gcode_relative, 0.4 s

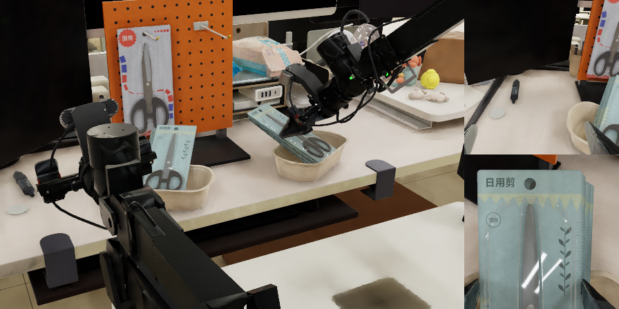R 362 -149 83, 62 35 -70, 49 -87 0, 79. L 246 304 155, 100 -1 -7, 0 -100 9, 89. Camera -582 487 517, 81 -42 -40, -46 -89 0

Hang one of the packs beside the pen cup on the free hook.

T1 G91 G1 X-2.4 Y6.4 Z23.5 A1.0 B-4.8 C-3.0 S68.4
